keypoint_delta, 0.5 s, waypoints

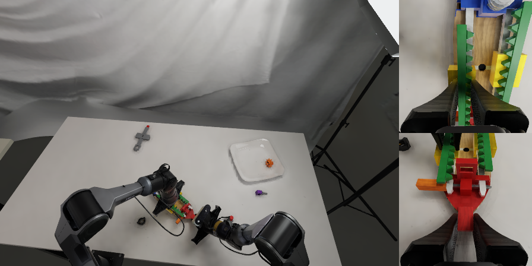R 10 894 279, -60 66 45, 60 -1 80, 18. L -95 859 327, -1 100 1, 60 0 80, 16. Camera 919, 2 77 64, 100 -3 0

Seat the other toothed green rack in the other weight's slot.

R500500500508500511492500489 L486499509487500488506500514
